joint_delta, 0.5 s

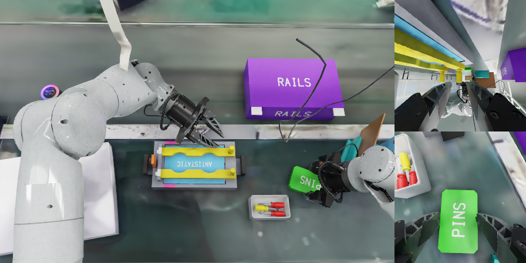R joints 10 8 -31 -116 25 25 54, 292 -328 15, 12 32 -94, 94 -34 0, 69. L joints 168 86 -110 -60 66 42 73, 391 -61 91, -44 -78 -44, 87 -49 1, 28. Camera 96 -2 859, 38 0 -92, 1 -100 1

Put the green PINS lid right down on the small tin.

R521525546470481531571487 L500500500500500500500501
